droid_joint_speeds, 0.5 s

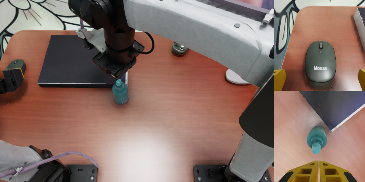R joints 51 108 100 -74 1 0, 246 69 163, 10 11 -99, 77 -64 1, 0. L joints 53 96 38 10 43 35, 308 453 66, 84 -1 -54, 0 -100 2, 90. Camera -29 18 581, 46 1 -89, 0 -100 -1

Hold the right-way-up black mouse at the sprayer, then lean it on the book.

[0.00, 0.00, -0.01, 0.00, 0.00, 0.00, 1.00, 0.00, 0.00, 0.00, 0.00, 0.00, 0.01, 0.05]
